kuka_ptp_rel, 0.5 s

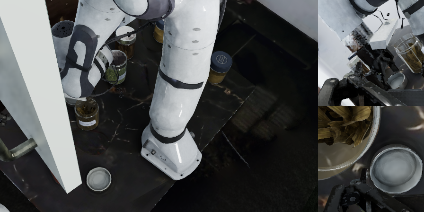R joints 25 7 -3 -163 -1 170 71, 327 -173 20, 0 -1 -100, 76 65 0, 88. L joints -1 29 -4 -133 -73 87 18, 346 9 162, -37 -93 0, -73 29 -61, 88. Camera -227 121 1004, 29 -44 -85, -67 -73 15

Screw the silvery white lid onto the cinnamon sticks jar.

R: PTP_REL {A1 -0.22, A2 2.43, A3 0.27, A4 0.49, A5 0.33, A6 1.92, A7 -0.26}
R: GRIP(87.8)
L: PTP_REL {A1 1.90, A2 0.30, A3 -1.87, A4 0.17, A5 0.79, A6 0.35, A7 31.80}
